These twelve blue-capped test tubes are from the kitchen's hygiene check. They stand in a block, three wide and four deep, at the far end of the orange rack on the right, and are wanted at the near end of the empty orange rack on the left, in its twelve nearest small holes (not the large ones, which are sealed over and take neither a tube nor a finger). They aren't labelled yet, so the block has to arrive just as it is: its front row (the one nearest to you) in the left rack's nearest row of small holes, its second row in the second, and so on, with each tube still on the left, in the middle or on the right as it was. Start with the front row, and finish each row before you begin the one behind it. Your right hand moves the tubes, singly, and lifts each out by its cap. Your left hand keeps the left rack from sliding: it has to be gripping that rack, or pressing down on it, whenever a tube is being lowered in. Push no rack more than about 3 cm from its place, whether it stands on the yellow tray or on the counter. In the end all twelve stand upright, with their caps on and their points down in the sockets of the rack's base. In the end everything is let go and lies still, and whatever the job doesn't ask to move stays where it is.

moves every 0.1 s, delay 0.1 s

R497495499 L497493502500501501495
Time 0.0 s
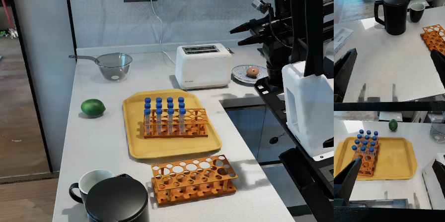C531 R557592529405529491490497599101 L572593365404526496499509600101

R495488498500499500500 L493482503499503502500
R487483495501496498490 L484471506498506502489
R480478491502494497490 L476462511498510502491
R470480485502491493486 L463462516498514500483
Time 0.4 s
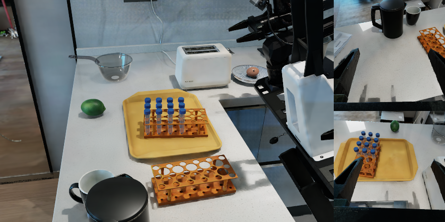C531 R553588526406531486484496599092 L567586367403526504506510599089

R463483483503491491491 L453464519498516499487
R460492479503490490486 L444474521498517497481
R459499478503490490490 L441483521498518496487
R460507475504489490485 L439496524499519496480
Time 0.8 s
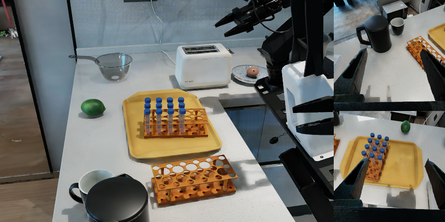C531 R541584520412541477473495596077 L550576375407528524528512595069

R460511477504491490490 L438504519498515497486
R464517475503491490486 L441516523499516496481
R466520474503491491490 L444522525500516497487
R469524473503491491486 L448531525500516497481
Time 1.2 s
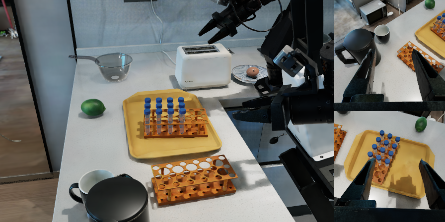C531 R528588510421553469460495592059 L528579383416533544550511586045

R471527473503491492490 L452537526500515497487
R475530473503491492486 L459543525501514497481
R478532473503492492490 L465547526502515498486
R481534473503492493486 L472552526502514498483
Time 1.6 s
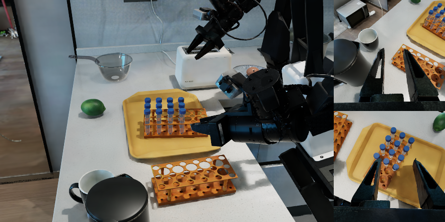C531 R518599500432563462449497586042 L511593393429536561567507574021

R482535473503492493490 L475555525502513498489
R486538474503492493491 L482557525502513498487
R488538474502492493495 L486558524502513499493
R492537478502493494500 L492554522503512499500
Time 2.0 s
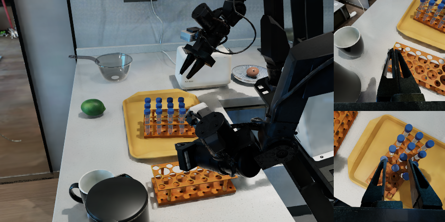C531 R513613490443570458439499580027 L503615403443536574580503560000

R493535483502494495500 L495550519503511499500
R495529489501497497500 L497540512501507500500
R496524493 L497532508
R498518497 L498521504
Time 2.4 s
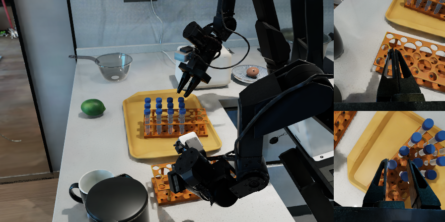C531 R510625484450574455434501575026 L503636409454536581587498550000

R500514499 L498514503
R499510501 L497508501
R498506501 L497504500
R498503501 L497501500
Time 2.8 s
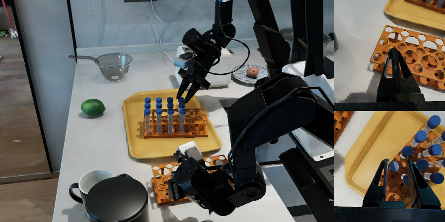C531 R511629483450574455434501575026 L503640410454535581587498550000

R498502500 L497498500
R498501500 L496497500
R498501501 L497497500
R498501501 L497497500
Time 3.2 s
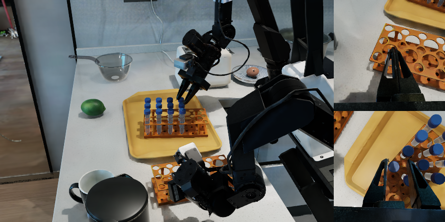C531 R511629483450574455434501575026 L503640410454535581587498550000

R498501501 L497497500
L498498500
L498498500
hold
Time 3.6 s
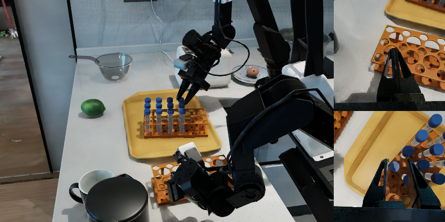C531 R511630483450574455434501575026 L502640410453535581587500550000

hold
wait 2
L498506500
L496513500501501499500
L495517500
